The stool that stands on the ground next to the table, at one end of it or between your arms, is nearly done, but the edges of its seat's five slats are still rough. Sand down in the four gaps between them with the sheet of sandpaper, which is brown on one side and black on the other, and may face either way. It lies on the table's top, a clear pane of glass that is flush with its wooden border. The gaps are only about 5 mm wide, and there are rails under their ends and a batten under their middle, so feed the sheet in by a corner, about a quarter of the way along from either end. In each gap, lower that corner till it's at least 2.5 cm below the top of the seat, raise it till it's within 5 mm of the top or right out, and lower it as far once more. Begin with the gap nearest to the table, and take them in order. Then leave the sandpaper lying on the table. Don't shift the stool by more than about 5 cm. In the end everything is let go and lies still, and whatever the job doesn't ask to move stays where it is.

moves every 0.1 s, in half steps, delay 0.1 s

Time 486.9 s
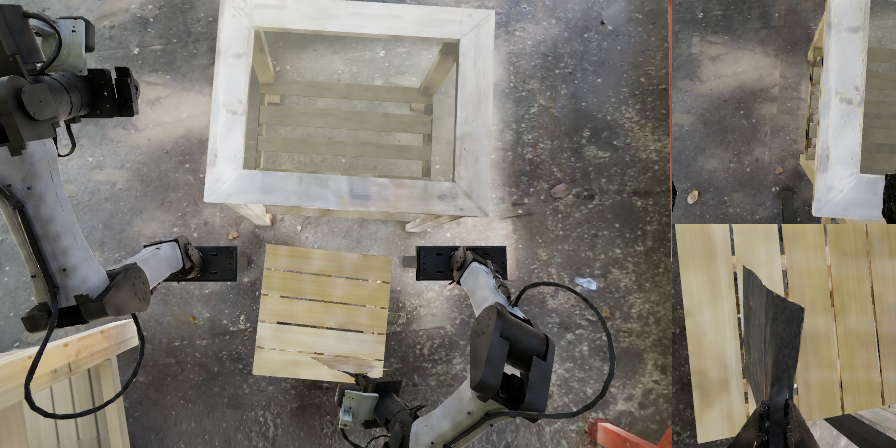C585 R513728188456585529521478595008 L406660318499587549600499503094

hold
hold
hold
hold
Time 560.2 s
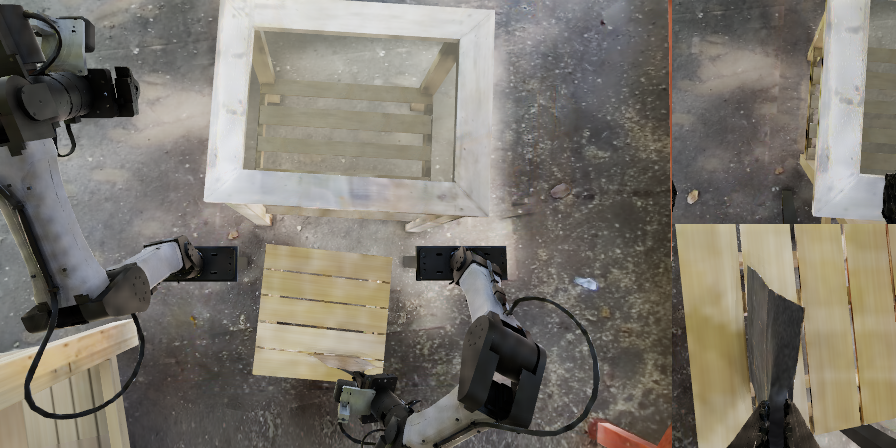C585 R513737187456585529521479595008 L406660318499587549600499503094

R501504502
hold
hold
hold
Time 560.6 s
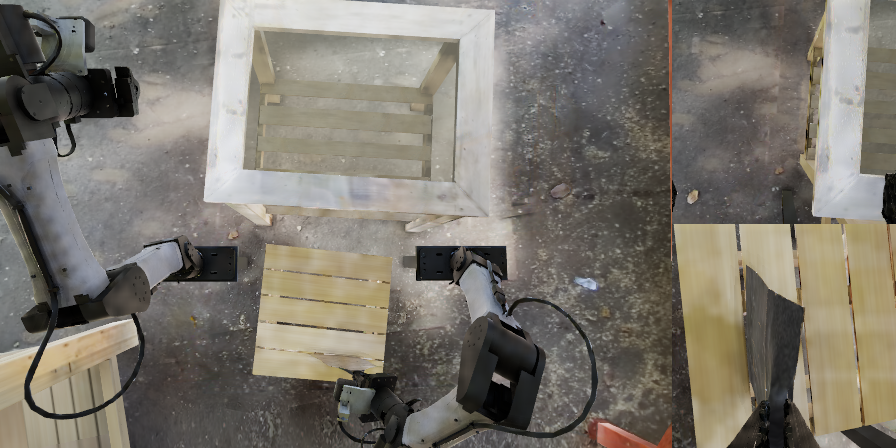C585 R513738187456585529521479595008 L406660318499587549600499503094

hold
R500490500
R500478500
R502462499
R502446499
R502436499
R498428496
R498434496
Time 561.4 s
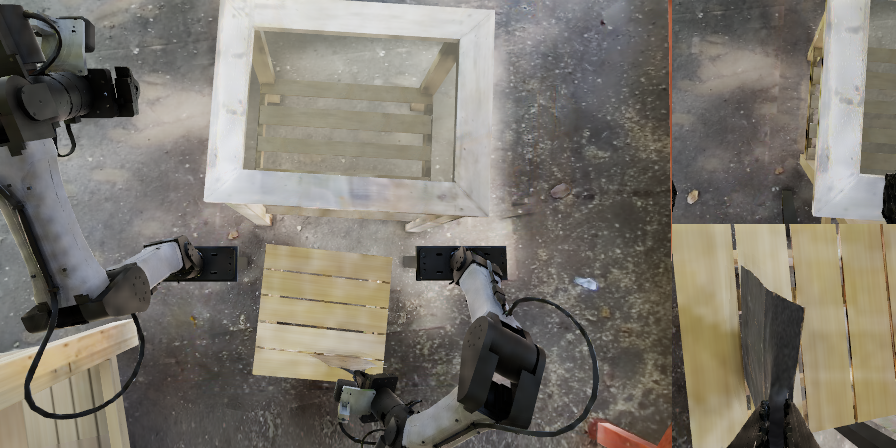C585 R513735188457585530521477595008 L406660318499587549600499503094

R499444498
R499456498
R499460498
R498478496
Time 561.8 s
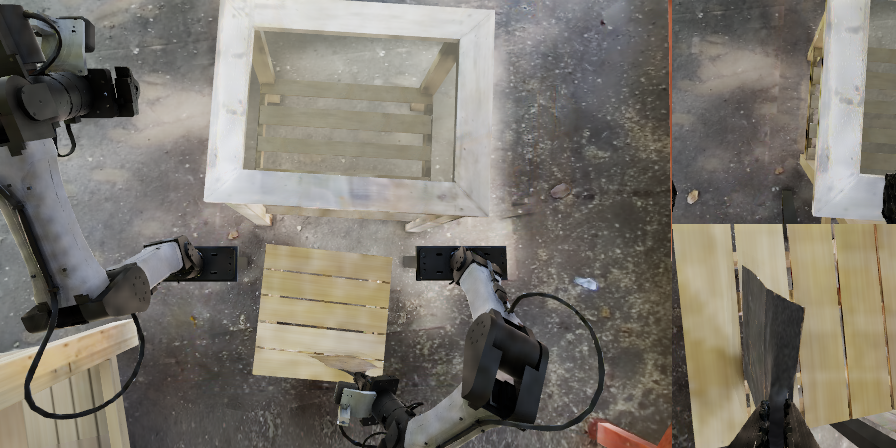C585 R513733188457585530521477595008 L406660318499587549600499503094

R498492496
R498504495
R498512496
R498518496
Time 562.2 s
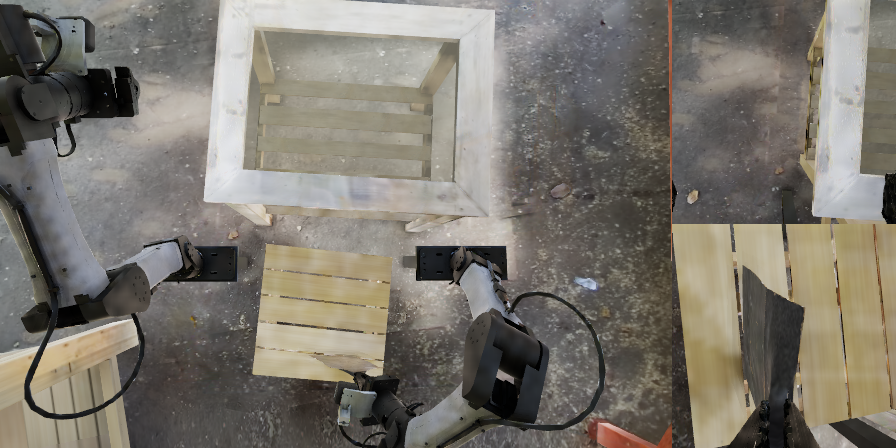C585 R513733188457585530521477595008 L406660318499587549600499503094

R498522496
R498524496
R498528496
R500532500
